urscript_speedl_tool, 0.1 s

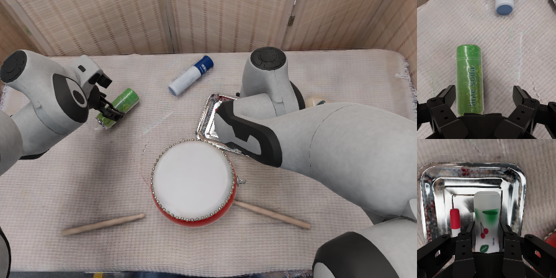R 104 800 363, 0 100 -1, -29 -1 -96, 33. L -304 760 421, 23 94 25, 71 1 -70, 81. Camera 871, -2 92 38, 100 2 0

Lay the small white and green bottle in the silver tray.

speedl(in_tool([-0.012, -0.004, 0.014, 0.00, 0.00, 0.00]), a=5) # right
rq_move(255) # right
speedl(in_tool([-0.025, -0.028, -0.012, 0.04, 0.03, -0.11]), a=5) # left
rq_move(12) # left
